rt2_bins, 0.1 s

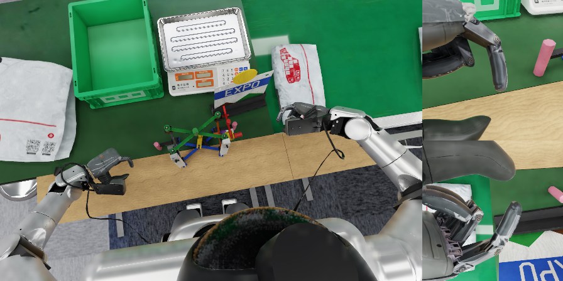R 353 -239 223, -35 59 -73, 94 22 -28, 25, tips 66 138 105, 67 144 131, 26 100 80, 23 99 84, 8 124 87. L 291 287 77, -15 -56 -82, -82 53 -21, 25, tips 40 -133 112, 23 -137 146, -11 -109 87, -17 -111 85, -26 -133 88. Camera 155 10 1008, 22 -3 -98, -13 -99 0

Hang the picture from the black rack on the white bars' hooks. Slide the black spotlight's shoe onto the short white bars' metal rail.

0 148 131 138 128 119 128 197 128 128 128 128 128 128 128 128 128 128 128 128 128 128 128 129 142 125 146 117 114 185 128 128 128 128 128 128 128 128 128 128 128 128 128 128 128
